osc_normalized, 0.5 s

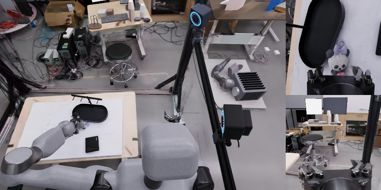R 535 -208 136, 95 15 -27, 16 -99 2, 88. L 466 506 92, 47 11 -87, -85 -22 -49, 71. Camera -107 46 1307, 56 -4 -83, -7 -100 0

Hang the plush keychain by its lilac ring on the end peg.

[0.000, 0.000, 0.000, 0.000, 0.000, 0.000, -1.00, 0.061, 0.021, -0.118, 0.016, -0.005, -0.056, -0.65]
